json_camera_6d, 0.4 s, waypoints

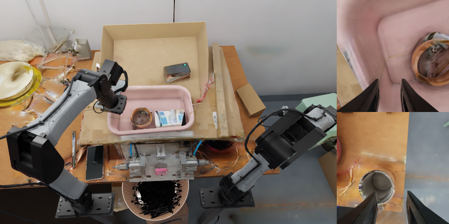R 467 102 873, -11 26 96, 99 -6 13, 41. L -201 -10 822, 5 32 95, 97 19 -12, 31. Camera 910, 0 -57 -82
{"right": {"position": [0.467, 0.102, 0.873], "rotation": [-0.090, -0.963, 0.256, 0.990, -0.059, 0.128], "gripper": 0.041}, "left": {"position": [-0.201, -0.010, 0.822], "rotation": [0.222, -0.927, 0.302, 0.973, 0.194, -0.121], "gripper": 0.031}}

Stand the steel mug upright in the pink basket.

{"right": {"position": [0.467, 0.102, 0.873], "rotation": [-0.090, -0.963, 0.256, 0.990, -0.058, 0.128], "gripper": 0.040}, "left": {"position": [-0.326, 0.008, 0.813], "rotation": [0.058, -0.961, 0.271, 0.997, 0.042, -0.066], "gripper": 0.031}}
